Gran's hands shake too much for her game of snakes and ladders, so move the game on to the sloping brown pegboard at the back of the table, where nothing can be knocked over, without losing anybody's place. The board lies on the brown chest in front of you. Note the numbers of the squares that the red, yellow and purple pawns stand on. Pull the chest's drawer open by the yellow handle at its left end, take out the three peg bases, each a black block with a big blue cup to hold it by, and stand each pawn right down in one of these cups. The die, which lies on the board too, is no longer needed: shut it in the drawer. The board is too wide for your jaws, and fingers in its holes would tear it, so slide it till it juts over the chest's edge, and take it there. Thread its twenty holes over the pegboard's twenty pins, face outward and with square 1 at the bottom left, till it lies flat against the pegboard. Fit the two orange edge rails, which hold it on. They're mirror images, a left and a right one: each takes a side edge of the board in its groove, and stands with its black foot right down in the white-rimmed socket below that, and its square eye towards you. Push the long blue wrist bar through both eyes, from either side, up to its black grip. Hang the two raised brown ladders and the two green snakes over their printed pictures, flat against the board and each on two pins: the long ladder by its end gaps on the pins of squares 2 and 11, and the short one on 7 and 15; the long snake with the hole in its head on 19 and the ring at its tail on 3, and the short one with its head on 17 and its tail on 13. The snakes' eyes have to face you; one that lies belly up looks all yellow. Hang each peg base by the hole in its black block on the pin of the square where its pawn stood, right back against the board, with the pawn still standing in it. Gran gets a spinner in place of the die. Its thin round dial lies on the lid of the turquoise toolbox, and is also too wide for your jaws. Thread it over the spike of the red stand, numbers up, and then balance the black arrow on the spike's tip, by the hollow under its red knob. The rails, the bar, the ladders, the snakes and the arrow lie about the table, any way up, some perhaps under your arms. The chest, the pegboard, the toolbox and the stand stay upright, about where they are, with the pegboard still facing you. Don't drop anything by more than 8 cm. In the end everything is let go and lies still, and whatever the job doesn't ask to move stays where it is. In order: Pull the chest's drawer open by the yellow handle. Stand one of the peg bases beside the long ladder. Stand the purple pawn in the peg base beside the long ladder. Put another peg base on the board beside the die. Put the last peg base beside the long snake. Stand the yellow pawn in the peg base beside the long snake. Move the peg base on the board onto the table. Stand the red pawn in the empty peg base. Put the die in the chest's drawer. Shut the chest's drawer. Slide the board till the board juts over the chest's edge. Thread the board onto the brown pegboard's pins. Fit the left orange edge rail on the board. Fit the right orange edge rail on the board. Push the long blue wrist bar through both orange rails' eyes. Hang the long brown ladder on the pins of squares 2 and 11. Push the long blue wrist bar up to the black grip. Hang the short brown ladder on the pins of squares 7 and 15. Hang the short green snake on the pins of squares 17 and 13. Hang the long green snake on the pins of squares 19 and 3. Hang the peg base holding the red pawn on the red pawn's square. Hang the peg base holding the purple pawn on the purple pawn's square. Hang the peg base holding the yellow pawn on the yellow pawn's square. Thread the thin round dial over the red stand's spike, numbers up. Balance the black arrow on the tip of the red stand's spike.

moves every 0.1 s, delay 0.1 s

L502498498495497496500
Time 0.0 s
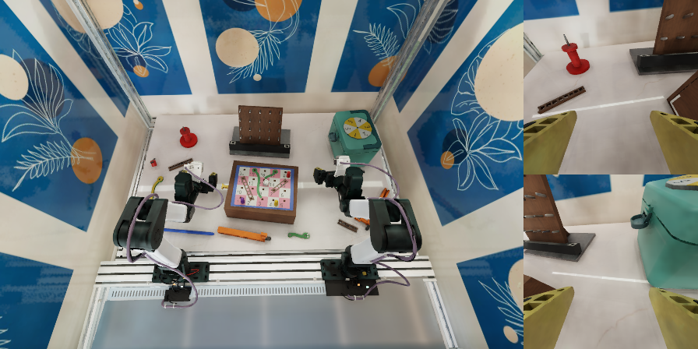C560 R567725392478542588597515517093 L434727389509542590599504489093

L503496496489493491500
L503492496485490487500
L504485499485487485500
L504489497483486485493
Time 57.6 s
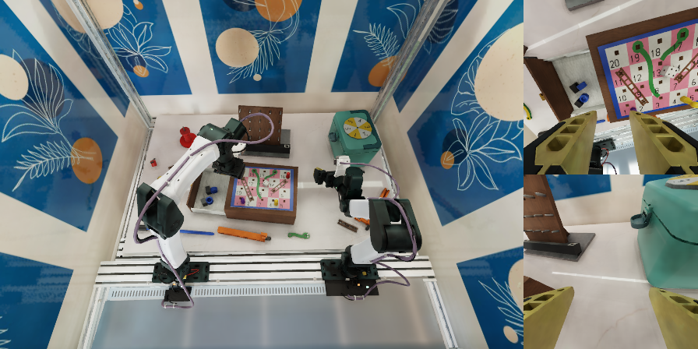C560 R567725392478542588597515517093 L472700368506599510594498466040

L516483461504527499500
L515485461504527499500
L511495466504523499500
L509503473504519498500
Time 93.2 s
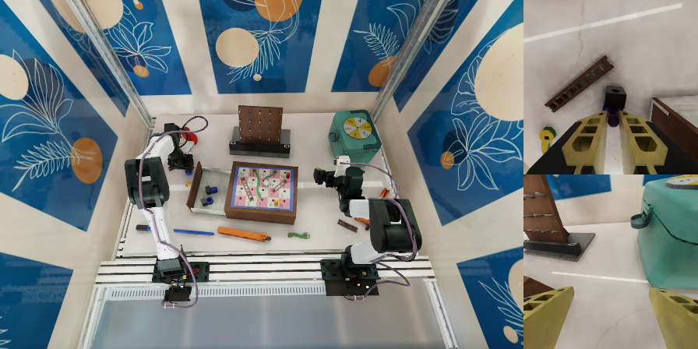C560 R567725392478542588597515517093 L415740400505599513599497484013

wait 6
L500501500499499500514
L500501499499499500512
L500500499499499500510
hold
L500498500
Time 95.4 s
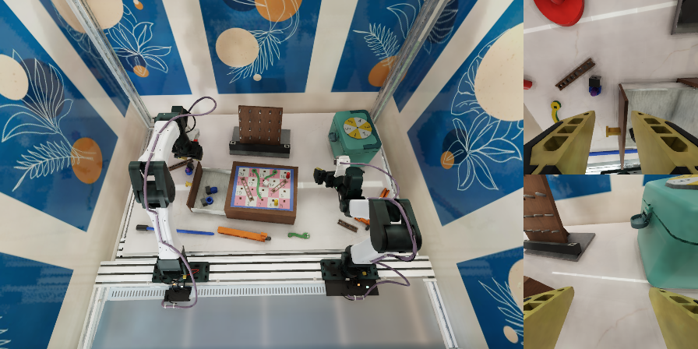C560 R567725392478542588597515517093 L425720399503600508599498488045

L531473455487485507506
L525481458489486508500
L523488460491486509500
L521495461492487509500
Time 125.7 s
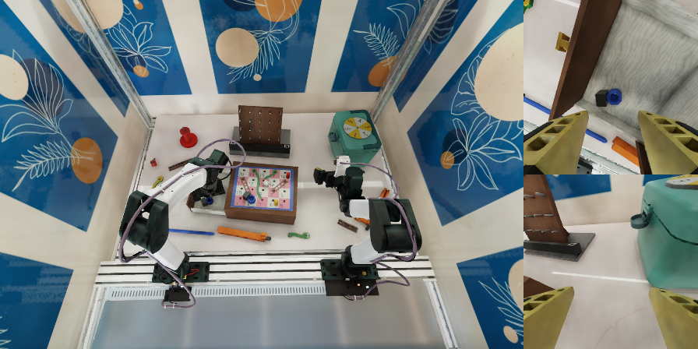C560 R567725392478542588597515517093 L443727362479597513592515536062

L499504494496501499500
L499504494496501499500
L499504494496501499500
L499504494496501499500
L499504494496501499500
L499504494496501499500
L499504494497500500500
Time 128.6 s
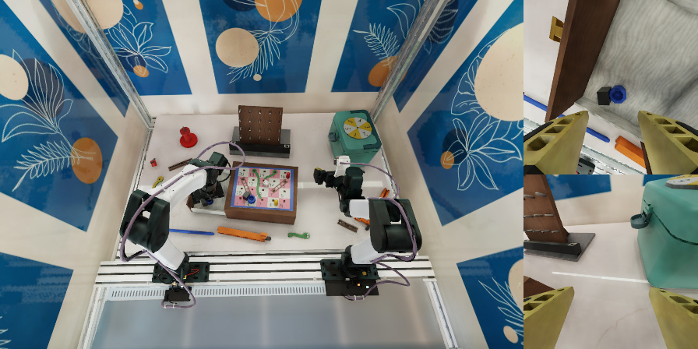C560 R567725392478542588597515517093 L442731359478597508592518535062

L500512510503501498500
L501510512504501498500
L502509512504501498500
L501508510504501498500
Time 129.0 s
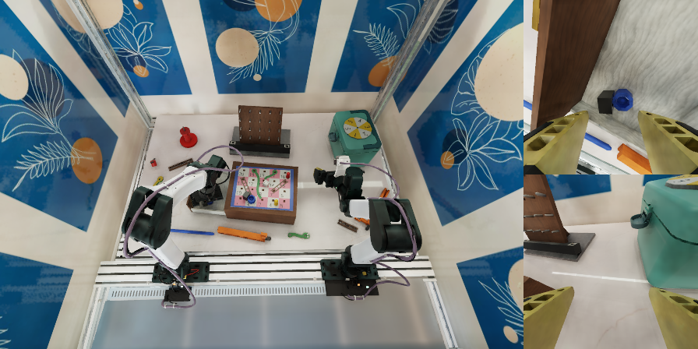C560 R567725392478542588597515517093 L440736359478597507592518536062

L501508509504501498500
L502507509504501499500
L502506509504501499500
L502507509503501499500
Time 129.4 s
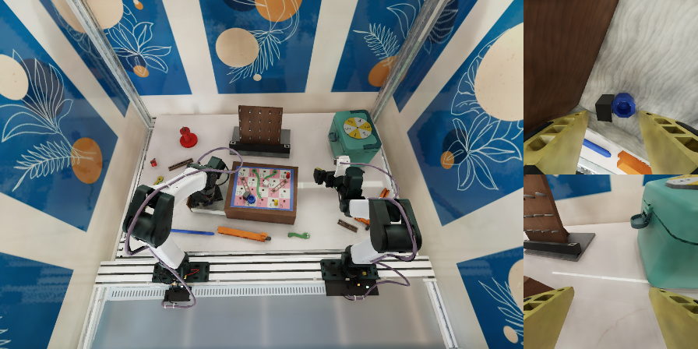C560 R567725392478542588597515517093 L440739359478597507592518536062

L501508509503501499500
L501507509503501499500
L501505508504501499500
L502502508504501499500
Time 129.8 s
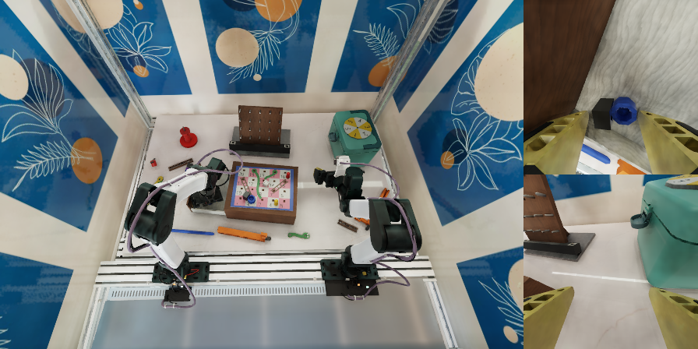C560 R567725392478542588597515517093 L439741359478597507592518536062

L502500508504501499500
L502499509504501499500
L502499509503501499500
L502499509504501499500
L502499509504501499500
L503499509504501499500
L502499508503501499500
L502499508503501499500
L502499509504501499500
L503498509504501499500
L502499509504501499500
L502499509504501499500
L503499509504501499500
L503499509503501499500
L502498508503501499500
L502498509504501499500
L502498509504501499500
L502499509504501499500
L502499509504501499500
L503499509503501499500
L502498509503501499500
L502498509504501499500
L502499509504501499500
L502499509504501499500
L503498509504501499500
L503498509503501499500
L502499509504501499500
L502499509504501499500
L502499509504501499500
L502498509504501499500
L502498508503501499500
L502499507503501499500
L502499507503501499500
L502499507503501499500
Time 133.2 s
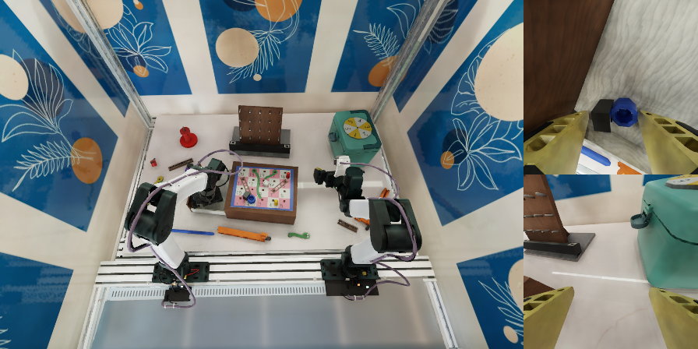C560 R567725392478542588597515517093 L439742359478597507592518536062

L502499507503501499500
L502499507503501499500
L502499507503501499500
L502499507503500499500
L502499507503500499500
L502498507503500499500
L502499507503500499500
L502498507503500499500
L502499507503500499500
L502499507503500499500
L502498507503500499500
L502499507503500499500
L502499507503500499500
L502497507503500499500
L502496507503500499500
L502496507503500499500
L502496507503500499500
L502496507503500499500
L502496507503500499500
L502496507503500499500
L502496507503500499500
L502496507503500499500
L502496507
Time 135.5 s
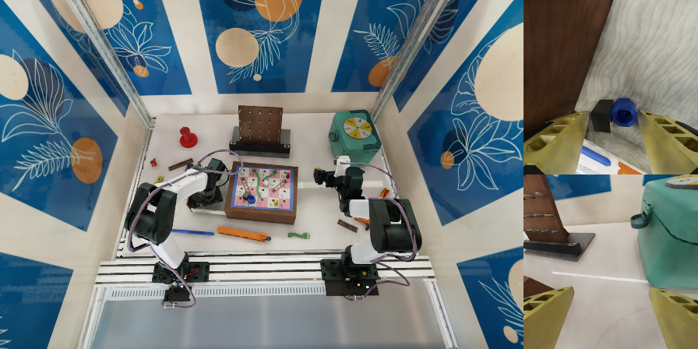C560 R567725392478542588597515517093 L439742360478597508592518535062

L502496504
L501497501
L500497499
L500497499
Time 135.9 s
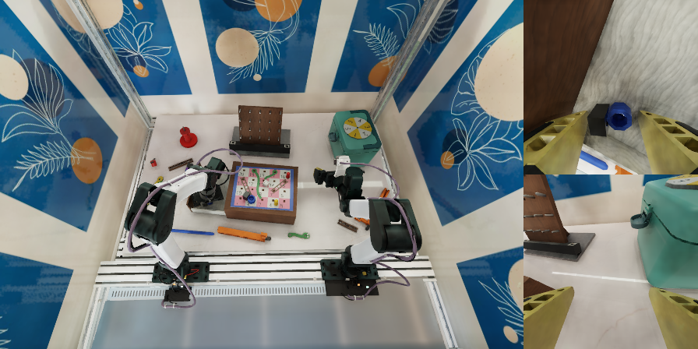C560 R567725392478542588597515517093 L440741362480597511592516536062

L500498499
L500498499
L500497499
L500498498
L500498498
L500498498
L500497498
L500498498499500500460
L500498498499500500460
L500498498499500500460
L500498498499500500460
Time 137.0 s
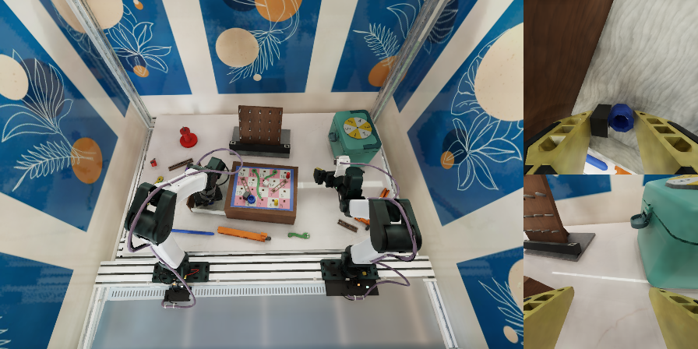C560 R567725392478542588597515517093 L440741362480597511592515536049

L500498498499500500460
L500498498
L499498497
L499499497
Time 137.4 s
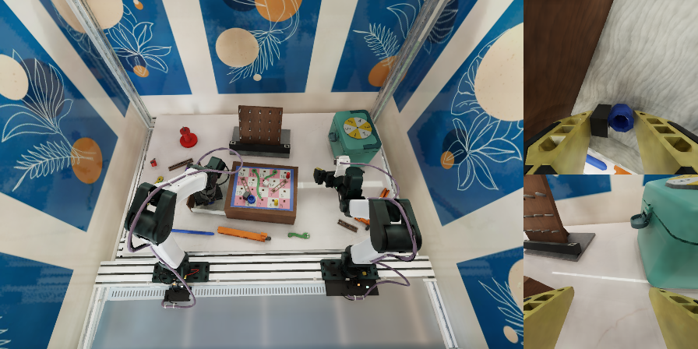C560 R567725392478542588597515517093 L440741362480597511592515536049

L499499496
L499499496
L499499496
L498499496
L498499496
L498500496
L499500496
L499500496
L499500496
L499499496
L500489495
L502478494
L504468494
L505463493
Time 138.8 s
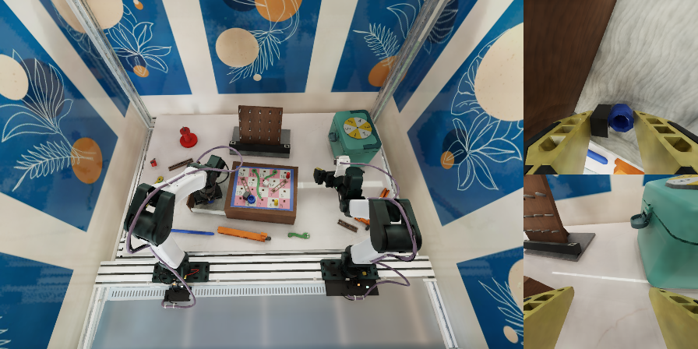C560 R567725392478542588597515517093 L440737363480597511592515536049

L497455490498504501490
L491447488497508502490
L477450489496515502490
L465457491496522503490
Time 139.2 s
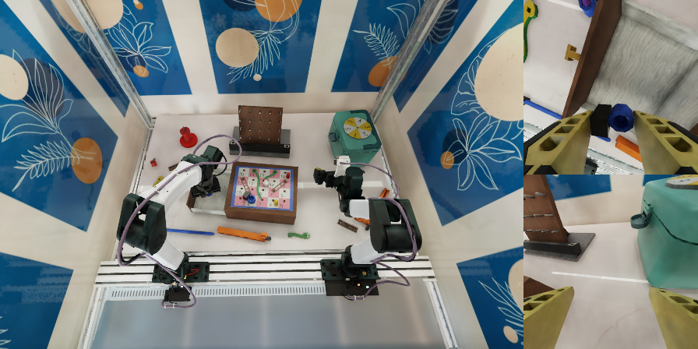C560 R567725392478542588597515517093 L441722364482597515594512532049

L455475491494526503490
L456486493494530503490
L474494495495524502490
L476500499497526501490
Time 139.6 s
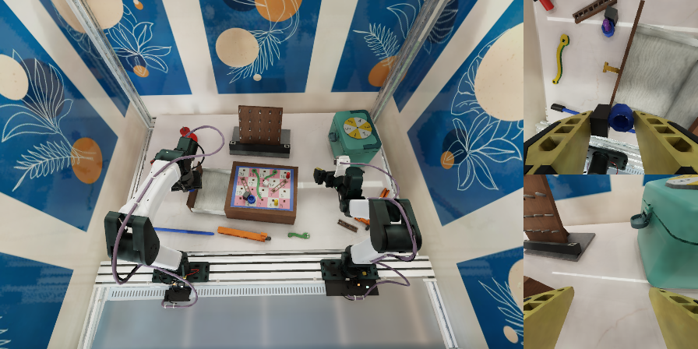C560 R567725392478542588597515517093 L426712363482597517598515515049

L473504501498528501490
L464510503498530500490
L462517505499530500490
L477517506500526500490
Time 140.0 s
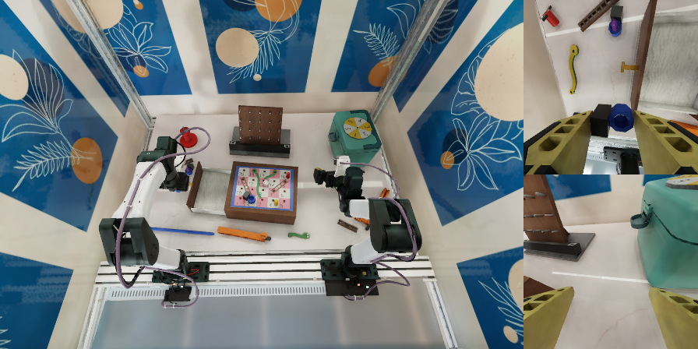C560 R567725392478542588597515517093 L414712363485597517598516493049

L481523509501526499490
L479528511502526499490
L478530510501523498490
L478537510501522499490
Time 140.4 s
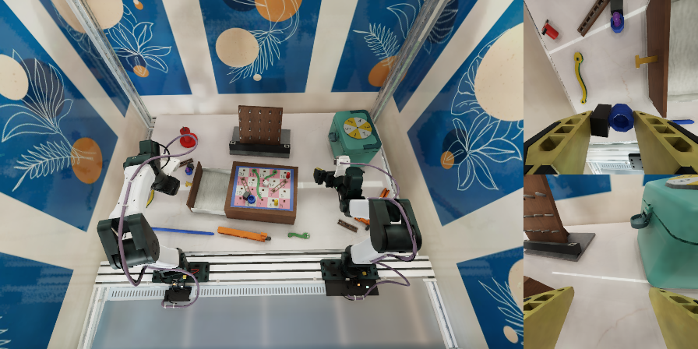C560 R567725392478542588597515517093 L405716363489597519595516472049

L481542512501522499490
L482546511501521499490
L487547510502517499490
L494543510503512499490
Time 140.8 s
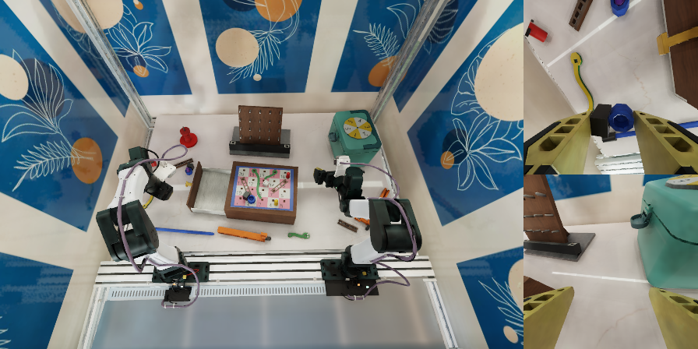C560 R567725392478542588597515517093 L398724364492598519589515458049

L499538509503509499490
L501533509503506498490
L501529507503504498490
L502526504502502498490
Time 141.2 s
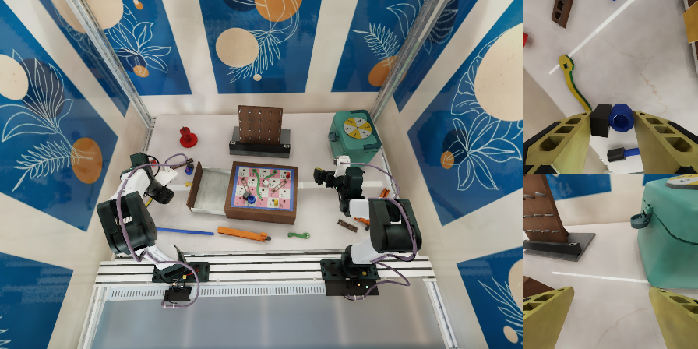C560 R567725392478542588597515517093 L396735365494598520585516450049

L503522503
L504520502
L504521501
L505522499
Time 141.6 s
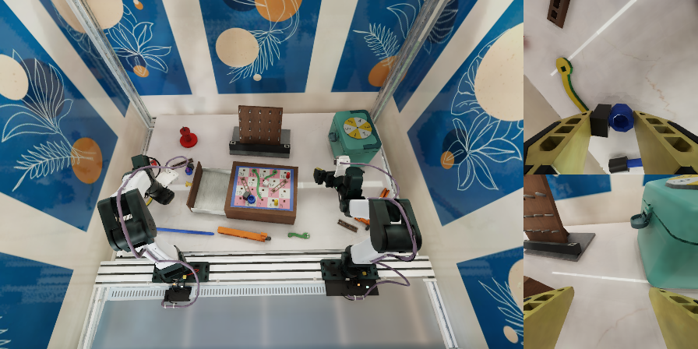C560 R567725392478542588597515517093 L396738366493597522584517449049

L505523498
L505523499
L505520499
L505517499
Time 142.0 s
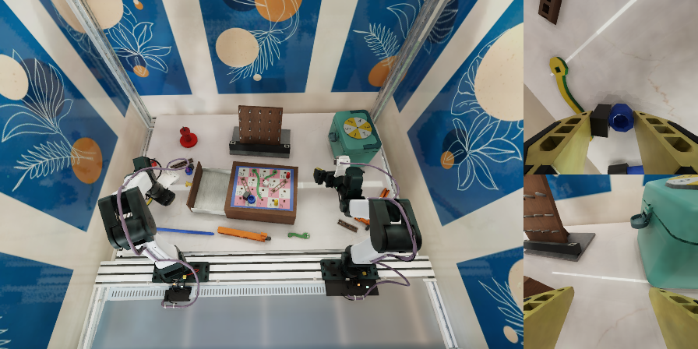C560 R567725392478542588597515517093 L396741366493597522584517449049

L505514498
L505514498
L506514497
L506514497
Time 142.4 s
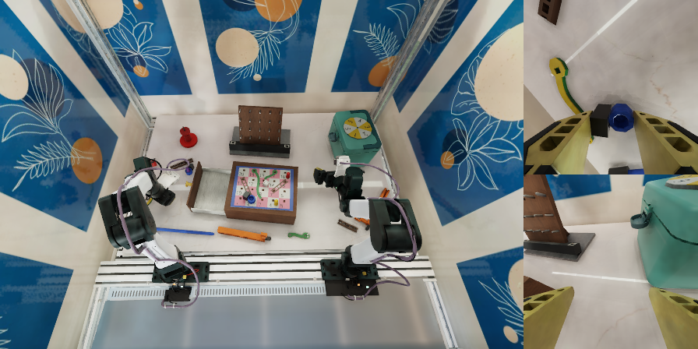C560 R567725392478542588597515517093 L395741367493597523584518449049

L506514497499501497490
L506514497
L506514497
L506514497499501497490
L506514497
L505512497
L503507499
L501502501
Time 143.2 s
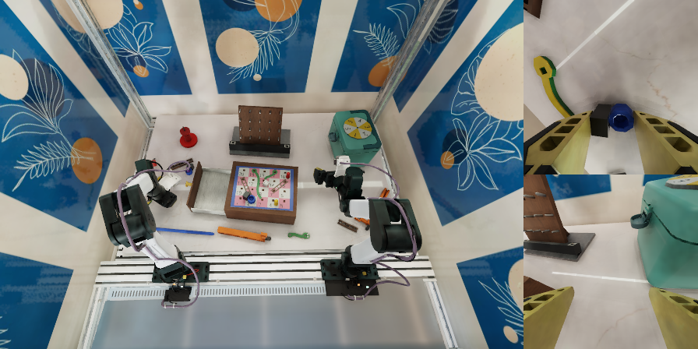C560 R567725392478542588597515517093 L397744366495598521584515449049

hold
hold
hold
hold
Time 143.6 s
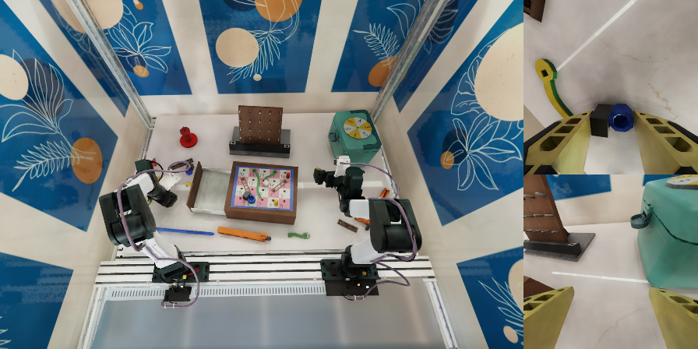C560 R567725392478542588597515517093 L397744367496597523584516449048

L500501498
L500501498
L500501498
L500501498
hold
L500501498500500500530
L500501498500500500530
L500501498499500500525
L502501498
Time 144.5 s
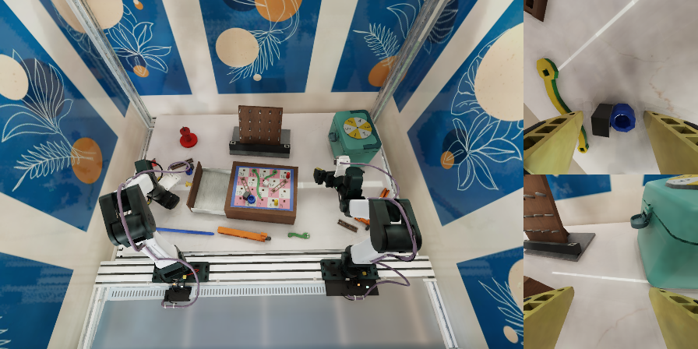C560 R567725392478542588597515517093 L396744367495597523584516449076

L502501498
L502501498
L502501498
L502488496
L503476493
L508459491
L513442492500501500500
L525431495502503501500
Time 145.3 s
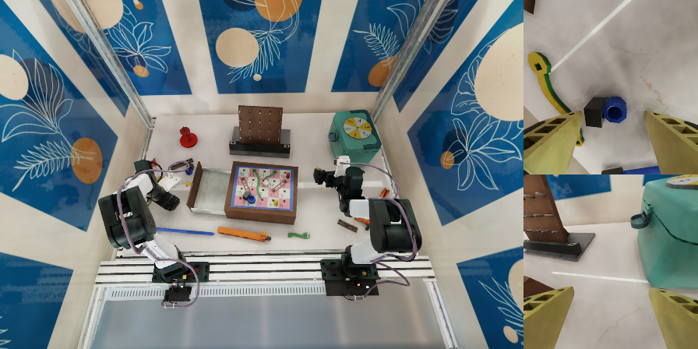C560 R567725392478542588597515517093 L398741364497598520585513448077

L538432493501504500500
L551441487498505499493
L554447482496504499493
L548454482497502499490
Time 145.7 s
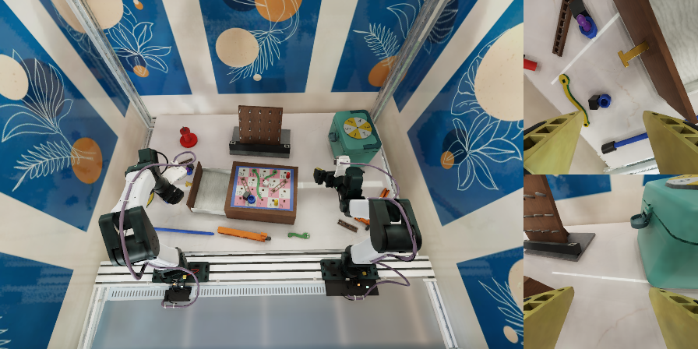C560 R567725392478542588597515517093 L411724364500597523579514440073

L541459484498500500494
L535462485498498501500
L521470489499496502500
L521470491500497502494
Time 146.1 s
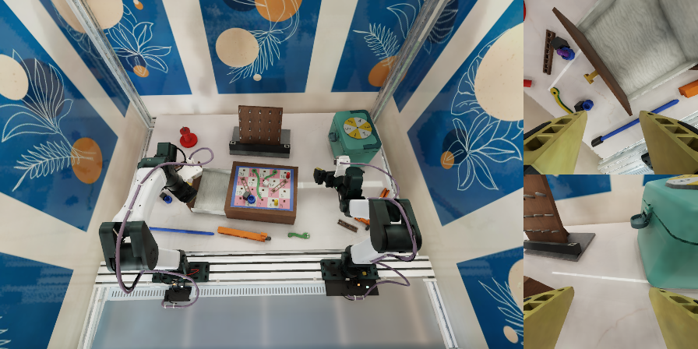C560 R567725392478542588597515517093 L426715361504598519574510434065

L524469491501498502494
L532465492502499501500
L523470493502499501500
L522472492502498501494
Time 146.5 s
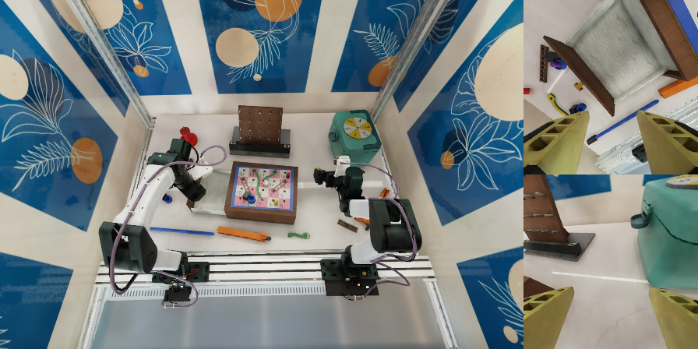C560 R567725392478542588597515517093 L437710359505598517572508431060

L526472491501498501494
L534470492502500501500
L524475494
L522479494500498501493
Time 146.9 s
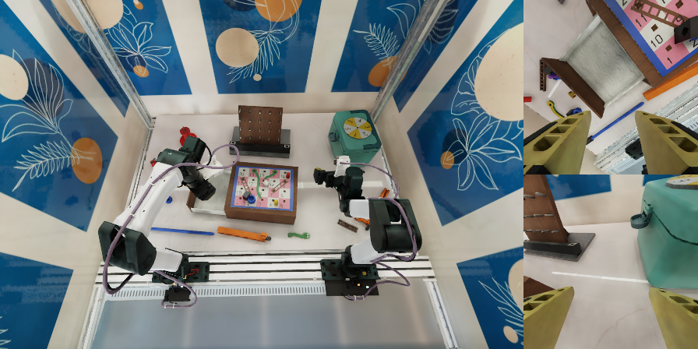C560 R567725392478542588597515517093 L446705357507598517569508428055

L526481493499498501493
L534477494500500501500
L525480494
L523481494501498501494
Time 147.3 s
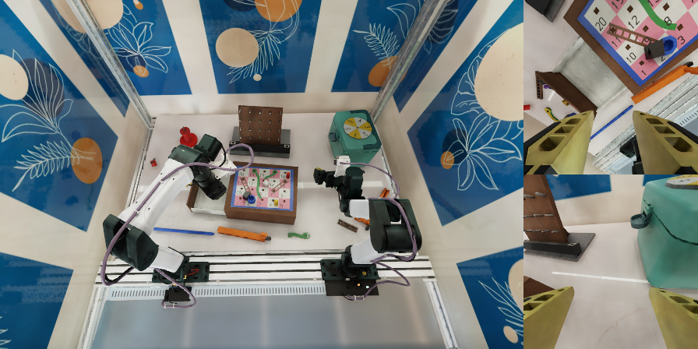C560 R567725392478542588597515517093 L458701355509598515565506424049

L527482493500498501494
L535480494501500501500
L526483495
L524484495501499500500
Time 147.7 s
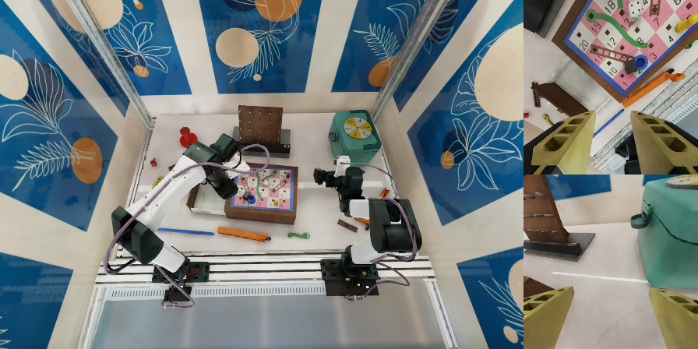C560 R567725392478542588597515517093 L470698353510599513562504421043

L527483495501499500500
L536482495501500500500
L527485495
L525487495501499500500
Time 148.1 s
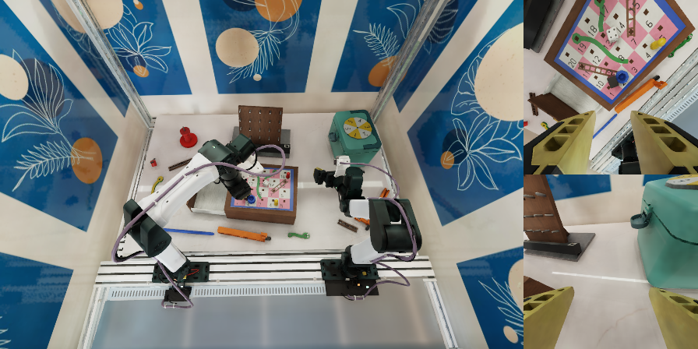C560 R567725392478542588597515517093 L481696352512599512558503419043

L527488494500500500500
L536487495501501500500
L528488494
L526491494501500500500
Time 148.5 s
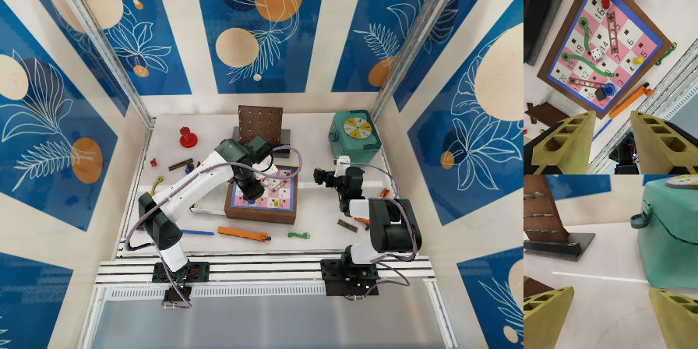C560 R567725392478542588597515517093 L492695351513599511555502416043

L528492494501500500500
L537493495501501499500
L528494494
L521501495500500500500
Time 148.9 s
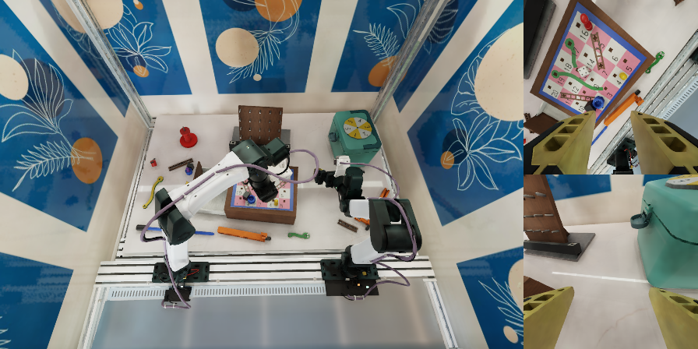C560 R567725392478542588597515517093 L503696349514599509551501414043

L515504497
L518505498501499499500
L519505499
L516503500503499497500
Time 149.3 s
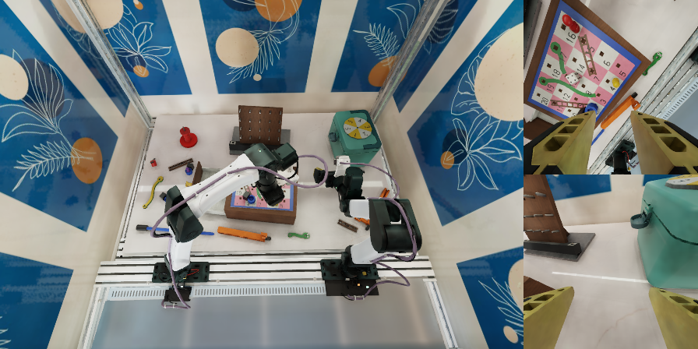C560 R567725392478542588597515517093 L507700348511599507550500413043

L513502503503499496500
L509503504503498496500
L507506502502498497500
L506506502502498498500
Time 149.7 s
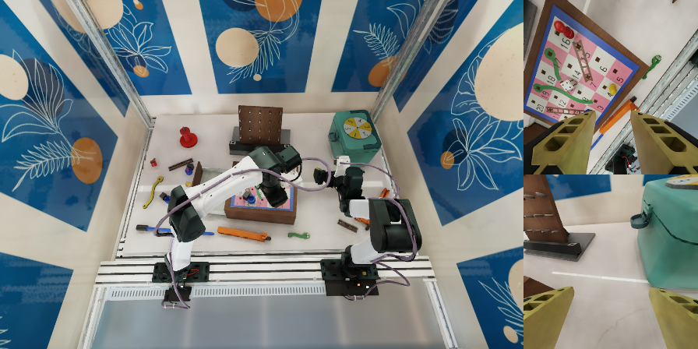C560 R567725392478542588597515517093 L509703348512599507549500413043

L506503502502498497500
L507502502503498497500
L506501501502498497500
L505497501502498497500
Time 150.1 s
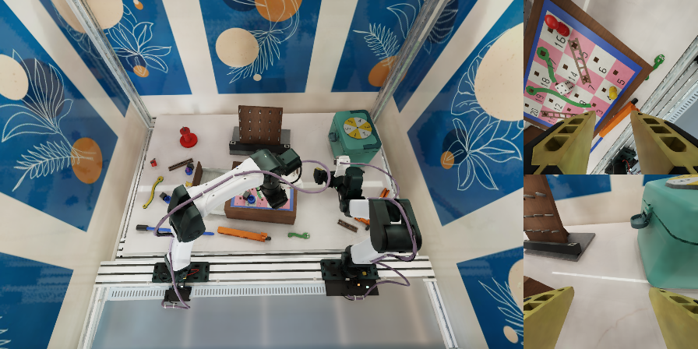C560 R567725392478542588597515517093 L510707348511599507549500413043

L505495501502498497500
L505494501502498497500
L504494500502498498500
L504494500502498498500
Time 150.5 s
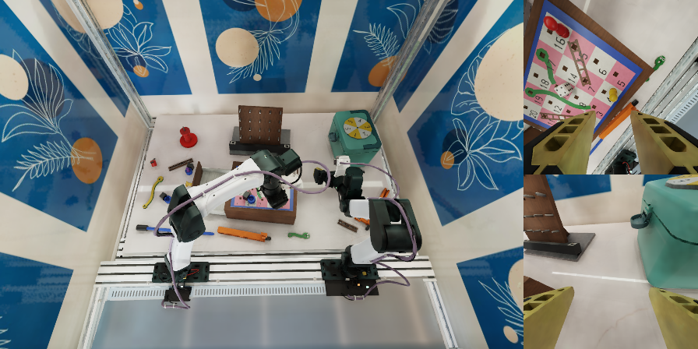C560 R567725392478542588597515517093 L510707348512599507549501413043

L503494500502498498500
L503494500502498498500
L503494500502498498500
L503494500502498498500
L503494500502498498500
L503494500
L502495500
L501495500
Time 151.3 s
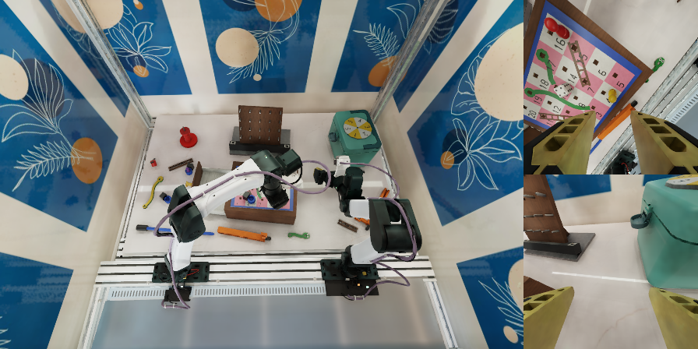C560 R567725392478542588597515517093 L511707348512599508550500413043

L501495501
L500495501
L500495501
L500495500
L500495500
L500495501
L500495501
L500495501
L506501505503500497487
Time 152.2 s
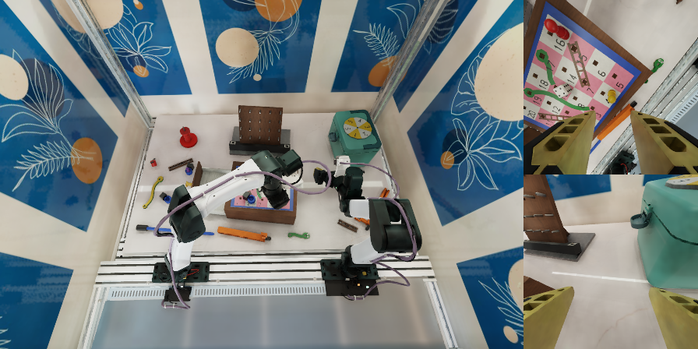C560 R567725392478542588597515517093 L511707348513599508550500414043

L511507508504500495487
L510507508504500495493
L508509507503500496500
L507508506503500497500
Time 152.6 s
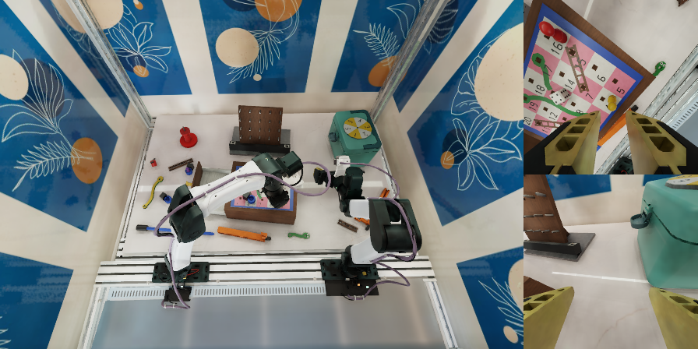C560 R567725392478542588597515517093 L513710349515598509550501414031

L506508505502500498500
L503508504
L501507502501500500500
L499509500
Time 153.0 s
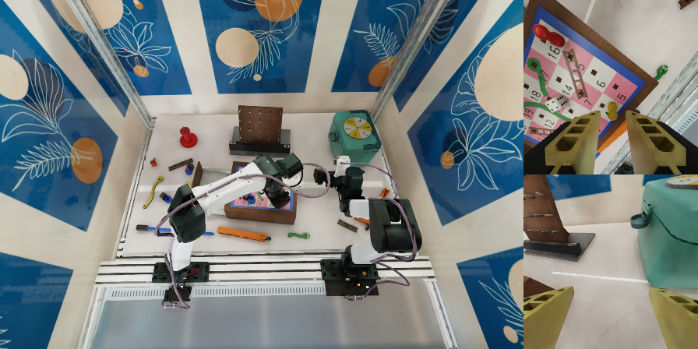C560 R567725392478542588597515517093 L514712350516598510550501414031

L498507500500500501500
L498508500
L498507500500500502500
L499504501
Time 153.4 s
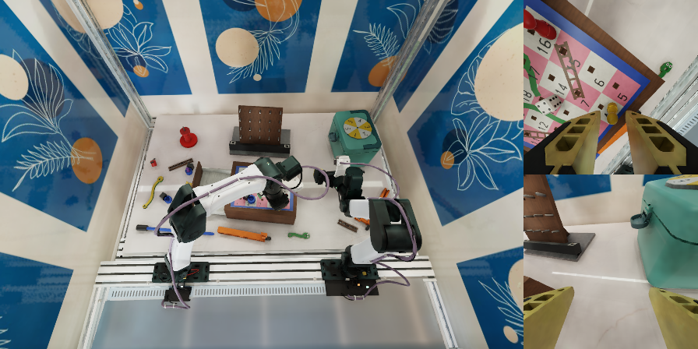C560 R567725392478542588597515517093 L513716349514599509550501414031

L500502502
L500502501
L500502502
L500502502
L500502501
L500502502
L500502502
L500502501
L500502502
L500502501
L500502502
L500502502
L500502502500500501469
L500502501500500501469
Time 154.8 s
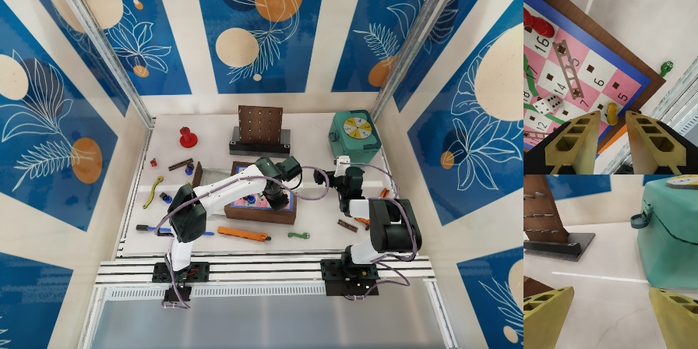C560 R567725392478542588597515517093 L513716349514599509550501414022

L500501501500500501488
L500502502500500501488
L500502501500500501488
L500501501
L500502501
L500502502
L500502502
L500502501
L500502501
L500502502
L500502502
L500502501
L500502501
L500502501
L500502502
L500501502
L500491502
L500481501
L493466503500497500490
L485456502500493501490
